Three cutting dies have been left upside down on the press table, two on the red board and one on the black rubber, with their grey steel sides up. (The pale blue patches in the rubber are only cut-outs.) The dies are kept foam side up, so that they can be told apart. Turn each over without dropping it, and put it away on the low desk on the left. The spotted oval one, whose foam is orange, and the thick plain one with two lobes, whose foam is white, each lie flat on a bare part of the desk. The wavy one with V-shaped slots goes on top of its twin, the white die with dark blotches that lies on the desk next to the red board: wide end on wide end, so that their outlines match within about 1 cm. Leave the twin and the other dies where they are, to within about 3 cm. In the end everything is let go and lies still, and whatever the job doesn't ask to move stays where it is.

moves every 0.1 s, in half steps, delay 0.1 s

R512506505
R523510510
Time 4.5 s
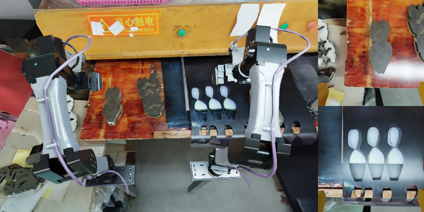C559 R561639362501589545600495507093 L429635355500588547600499504093

R547522519496498500500
R564532528494496500500
R562534530496494502500
R560532534498490502500
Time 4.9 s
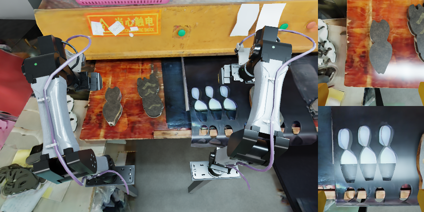C559 R571644365504591541600494504093 L429635355500588547600499504093

R560530534500488502500
R564532536500488502500
R566534538500488500500
R566530538502488500500
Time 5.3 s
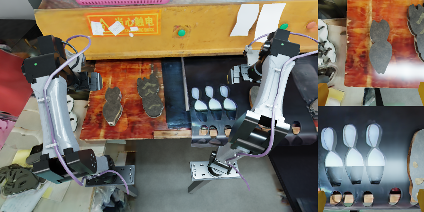C559 R582651369503593537600495505093 L429635355500588547600499504093

R565524540504490500500
R569524543504490500500
R569526543504490498500
R567530541504490498500
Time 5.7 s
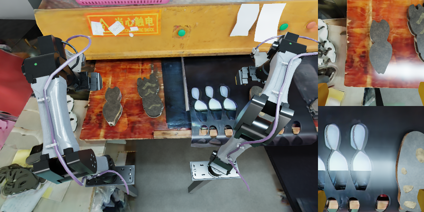C559 R593658374503594535600495507093 L429635355500588547600499504093

R566534538502492500500
R565536540504492500500
R563538540504492500500
R560544538502492500500
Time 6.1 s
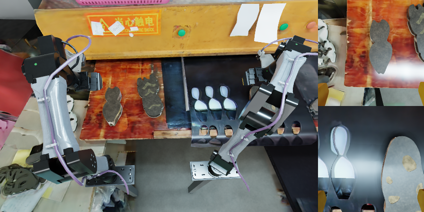C559 R604666378503595532599494509093 L429635355500588547600499504093

R560548538502492500500
R558548538502494500500
R540530527504494500500
R533528522504494500500
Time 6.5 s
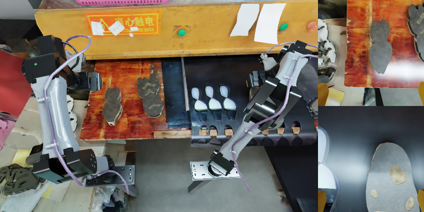C559 R611675382502595530599494510093 L429635355500588547600499504093

R527524520
R529530520502496500500
R527532520
R523526516
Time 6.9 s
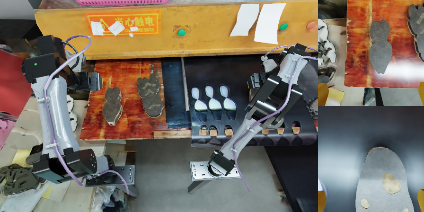C559 R615680384502595530599494512093 L429635355500588547600499504093

R521518513
R517506509
R515508509
R513510509500498502500
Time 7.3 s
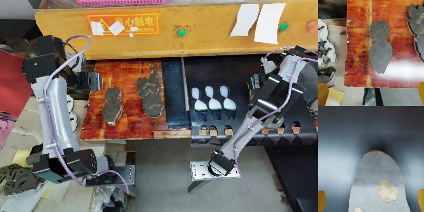C559 R617683386502595530599494512093 L429635355500588547600499504093

R513514509
R514518507
R512516505
R512510503
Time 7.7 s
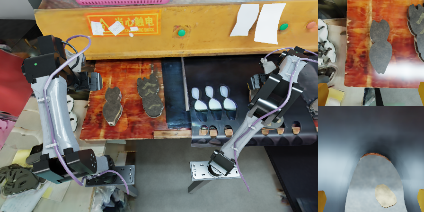C559 R618685387502595530599494513093 L429635355500588547600499504093

R508508501
R508504501
R506504500
R506504500
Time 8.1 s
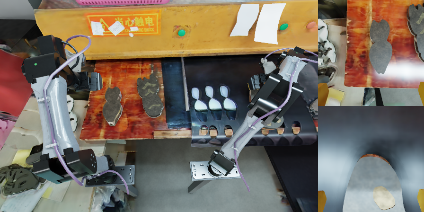C559 R619686387503595530599493513093 L429635355500588547600499504093

R506504500
R504504498
hold
hold
R494498500
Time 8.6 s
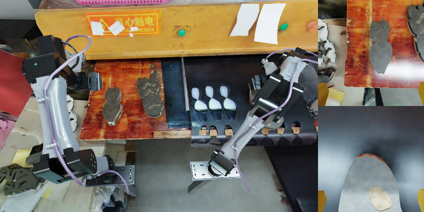C559 R620687387503595530599493513093 L429635355500588547600499504093

R494498502
R496500502
R496502500
R496502498
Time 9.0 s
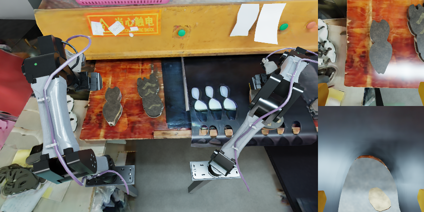C559 R620686388502595531599493513093 L429635355500588547600499504093

R496502498
R496502498
R496502498
hold
R496508498
R496514498500498500500
R496526498
R494538498
R498542500
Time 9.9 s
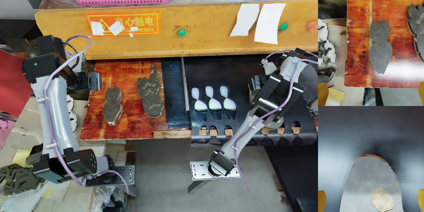C559 R619688387501595530599495513093 L429635355500588547600499504093

R502538506
R503528508504498496500
R503528508504498496500
R503528508
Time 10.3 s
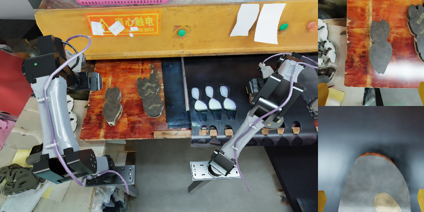C559 R619692386500596529599496514093 L429635355500588547600499504093

R501530508
R502528506
R502528506
R502530506
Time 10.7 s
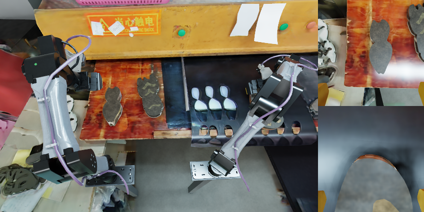C559 R619695386501596530599495514093 L429635355499588547600499504093

R500528506
R500524506
R500516504
R500512506
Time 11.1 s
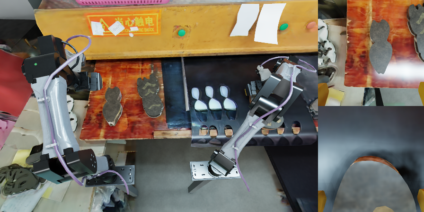C559 R619697387501595530599495514093 L429635355499588547600499504093

R500512504
R498512504
R498510502
R500506502
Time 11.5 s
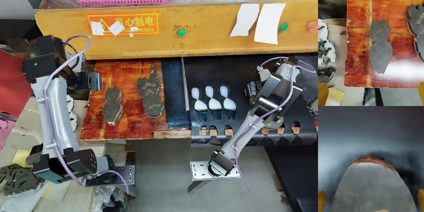C559 R619698387501595530599495514093 L429635355499588547600499504093

hold
hold
hold
hold
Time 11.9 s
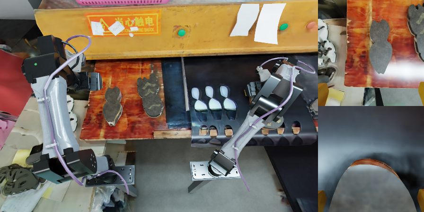C559 R619699387501595531599494514093 L429635355499588547600499504093

hold
R498500500500500500460
R498500500500500500460
R500498500500500500460
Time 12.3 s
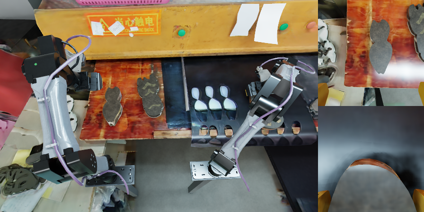C559 R619699387501595531599494514083 L429635355499588547600499504093

R500500498500502500460
R500498498500502500460
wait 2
R500496498
R500494498502500500490
R498480498510500501490
R498468496518500503490
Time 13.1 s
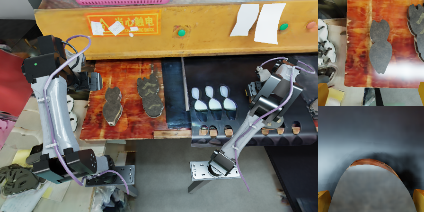C559 R619699387501595531599494514083 L429635355499588547600499504093

R498448494526500504490
R500430494534500506490
R503410492544500507490
R503396490548500507490
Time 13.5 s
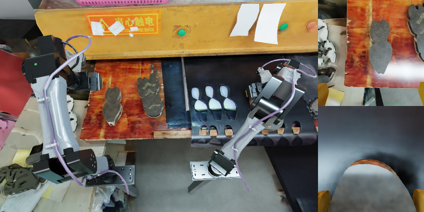C559 R619696384499592540599496513083 L429635355499588547600499504093

R507384490554500506490
R510374495558500502490
R514366495564500498490
R517364493564500496490
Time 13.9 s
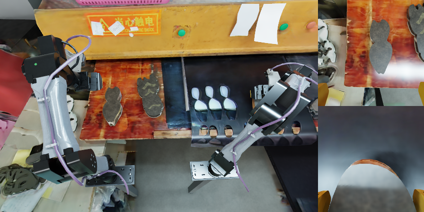C559 R619689379495584553600500509083 L429635355499588547600499504093

R517364489567500494490
R519366487567500492490
R517368481567500492490
R517368479567502490490
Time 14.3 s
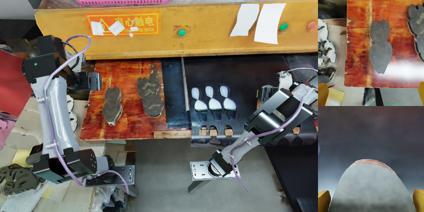C559 R621679373496570571600502504083 L429635355499588547600499504093

R516370477567502490490
R514368475567502488490
R512368473569502489490
R510366473569500487490
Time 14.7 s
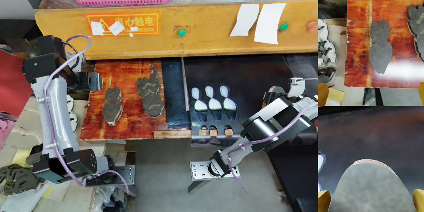C559 R625670365503550586600503495083 L429635355499588547600499504093

R499364478569498485490
R491360483569494483490
R474360502565488480490
R463358518561484480490
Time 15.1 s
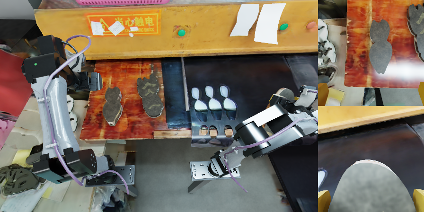C559 R627663359511529595599506487083 L429635355499588547600499504093

R458368533550480479490
R457382537540480477490
R461392537530482474490
R468398528526486472490
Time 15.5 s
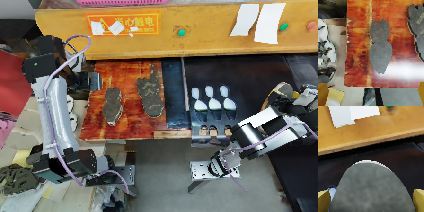C559 R623658362506516599599511492083 L429635355499588547600499504093

R474404522522490471490
R479408517520492473490
R479412517520492473490
R479416517518492473490
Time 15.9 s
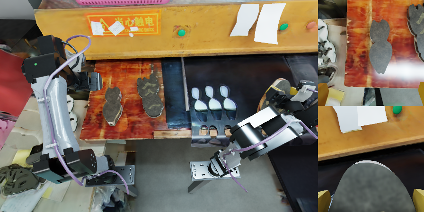C559 R620655365503512599599511496083 L429635355499588547600499504093

R477418516518492471490
R481420515518494471490
R485422509516496473490
R490422505516498473490
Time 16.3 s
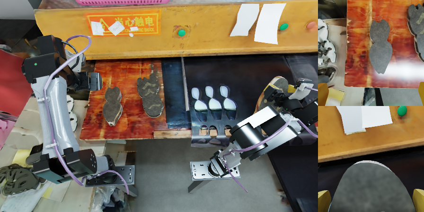C559 R618655367501511599599511498083 L429635355499588547600499504093

R492422503516498473490
R492422503516498473490
R492422503516498471490
R494428504514498473490
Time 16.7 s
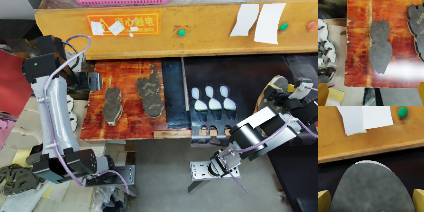C559 R618653367501509600599510498083 L429635355499588547600499504093

R498444504511498479490
R504464504507500486490
R506478504505500492490
R506484502502500494490
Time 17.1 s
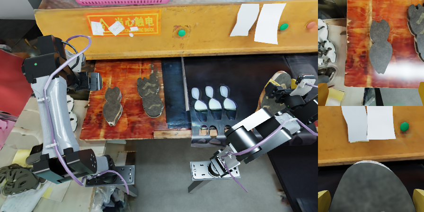C559 R617646367501504600600501499083 L429635355499588547600499504093

R504492502
hold
hold
R502504500
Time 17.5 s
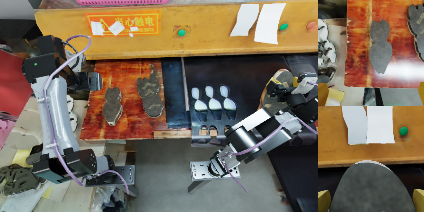C559 R617645368501503600600499499083 L429635355499588547600499504093

R502504500
R502504500
R502504500
R502504500
hold
R502504500
R500504500
R492498505500496500490 L500500500500500500460
R481492511502494498490 L500500500500500500460
R458480523506488496490 L500500500500500500474
R438468532510482495490 L500500500500500500495
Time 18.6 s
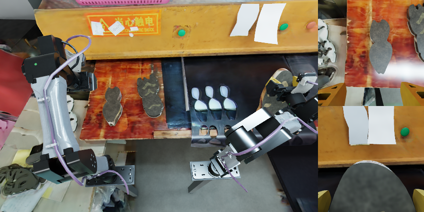C559 R615644369498503600600499502083 L429635355499588547600499504051

R440464528513484493490
R432460523515484493490
R427458519515484491490
R425464517515484493490
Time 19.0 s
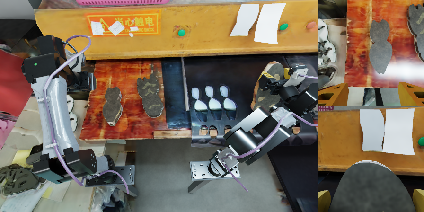C559 R605639375487498599599494513083 L429635355499588547600499504049

R419474515514482495490
R417484512512484495490
R423490509512486497490
R419488507512486497490
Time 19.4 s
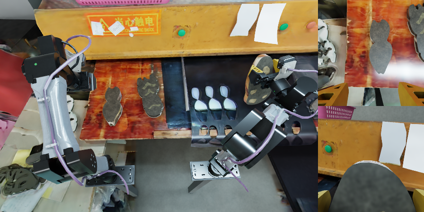C559 R594635378476493597597489523083 L429635355499588547600499504049

R418486504514486495490
R423488505514488495490
R422492503514488495490
R424494503514490495490
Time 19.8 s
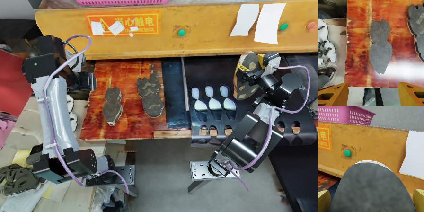C559 R578633380461488591591483537083 L429635355499588547600499504049

R432496501514494497490
R430496501516494497490
R432496503516496497490
R438498504516498497490
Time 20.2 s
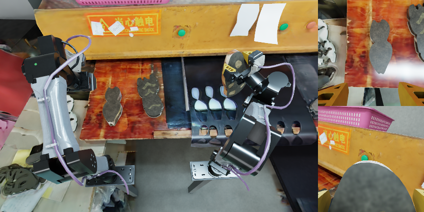C559 R564633381449485585585478548083 L429635355499588547600499504049

R436498502516498497490
R434498500518498495490
R440500500518500495490
R436500500520498495490
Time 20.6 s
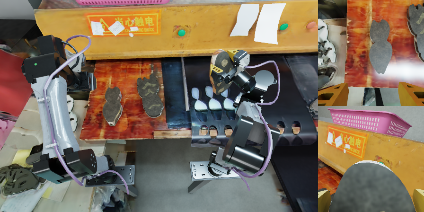C559 R552633381440483578579475555083 L429635355499588547600499504049

R436502500520498493490 L502500500
R442504500520500495490
R440512502518500495490 L518494503502506498500
R439518506518500495490 L534490506504512496500
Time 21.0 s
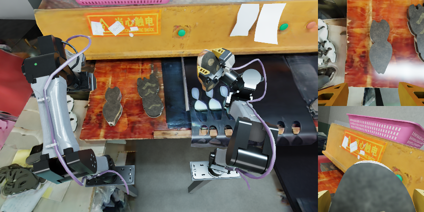C559 R536632379430479568570466562083 L429635355500588547600499503049

R443522508516500497490 L542488507506514496500
R443526510514500497490 L559480510511520493500
R441526510514500497490 L577474513515526491500
R443524510516502497490 L583468516517526489500
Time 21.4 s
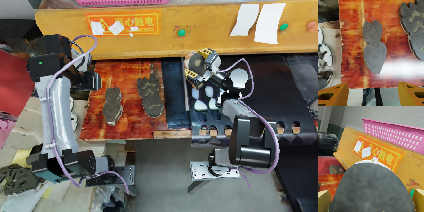C559 R525634378423478560563460567083 L435635356504588547600498495049

R441522508516500497490 L589464518519528487500
R441520508518500497490 L591460522523528486500
R443516508520500497490 L589458524525528486500
R439512508522500497490 L592460528525530484500
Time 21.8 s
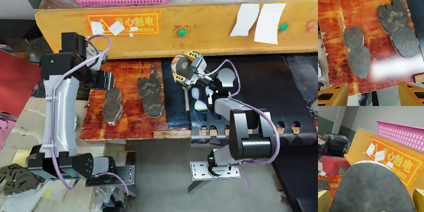C559 R511639376415478549553455572083 L450634358516586548597495477049

R435508508524500496490 L594464530525530484500
R439500510526500498490 L592468532525528484500
R437496510528498498490 L590478536523528484500
R435500510526498498490 L586488538519528483500
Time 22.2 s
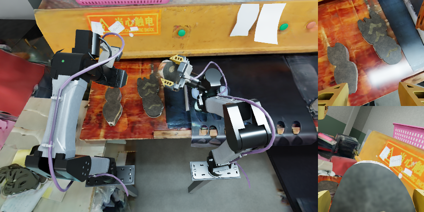C559 R500642375411479540545451575083 L462631360526581552593494463049

R439500508526500500490 L580496537517526483500
R445502506522502499490 L564496532513520485500
R457500509520506501490 L548496527511516489500
R467498514518510503490 L535494522509512491500
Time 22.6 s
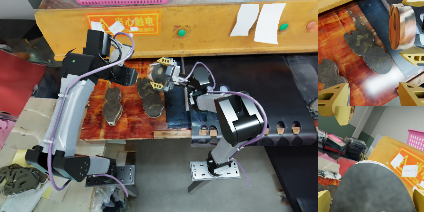C559 R487645372406480529535445575083 L471631364536577553588492452049

R475496516516512503490 L529496518509510491500
R481496517516514503490 L527498516507510492500
R485496517514514505490 L525500514507510492500
R493494520512514505490 L523496512505508492500
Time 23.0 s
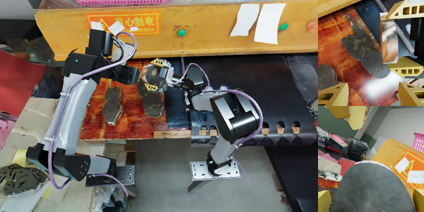C559 R483646372406480527534442574083 L473631365537576554587492451049

R495496520510514505490 L519496509505508492500
R495494518512514505490 L520496507504508494500
R491494517512514505490 L518496507504506494500
R489496515510514505490 L518496507504506494500
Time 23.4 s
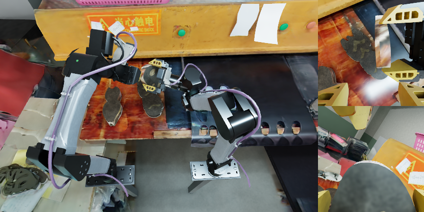C559 R480647372406480526533442574083 L474631365539575554586491450049

R493496518510514505490 L514498507502506496500
R499494518510514505490 L510498505
R505492520510514505490 L506500504
R507492520510514505490
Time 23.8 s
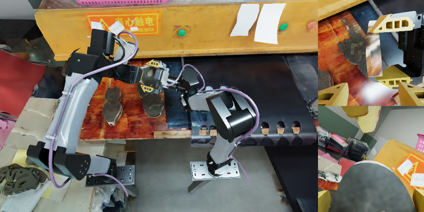C559 R479647371406480526533441574083 L475631366541574553585490448049

R507492520510514505490
R507492520508514505490
R505492516508512505490
R505490510508508505490
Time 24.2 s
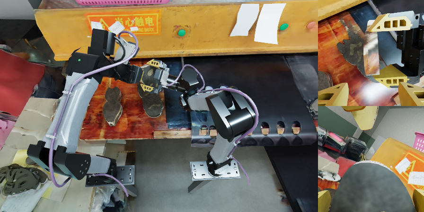C559 R479648373407479530536441572083 L476631366542574553585490448049

R504490504508504505490
R502492500
R500494498
R500498498
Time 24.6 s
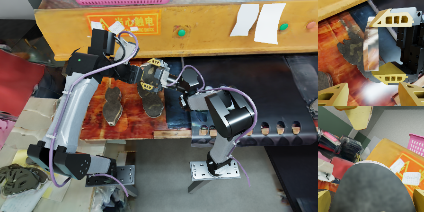C559 R479647374408477531539439569083 L476631366542574553585490448049

hold
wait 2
L505508508500500498500
L511518521
L520532531500502496500
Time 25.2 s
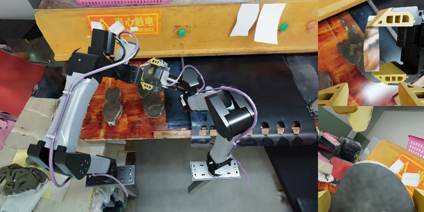C559 R479646374408476531539439569083 L476631367542573554584490447049

L524542538
L520540529
L518534525
L515526521
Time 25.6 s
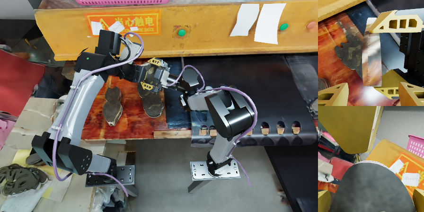C559 R479646374408476531539439569083 L479636371543574552583490446049

L513528521
L511530521
L507526515498496498500
L505524512496494498500
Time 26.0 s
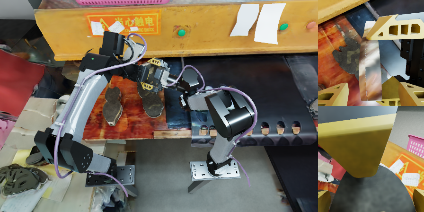C559 R479646374408476531539439569083 L481638373544573553582491444049

L503522512496494498500
L505526512496494498500
L505530512496494498500
L503528510496494498500
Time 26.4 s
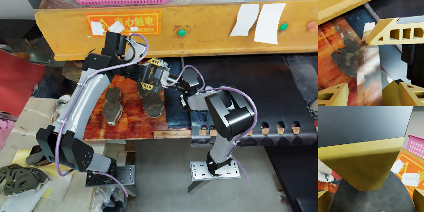C559 R479646374408476531539439569083 L482639375545572553582491444049

L499522510496494498500
L497518508496492498500
L498516504496492500500
L496518504496494500500
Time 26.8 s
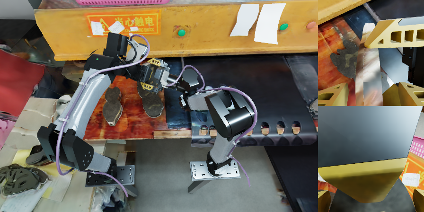C559 R479646374408476531539439569083 L483640376545572553582490444049

L496518502496494500500
L494516504496494500500
L494508504498494500500
L496502504
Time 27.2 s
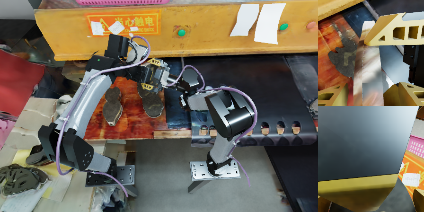C559 R479646374408476531539439569083 L483642376545573552583489445049

L496502502
L496502502
hold
hold
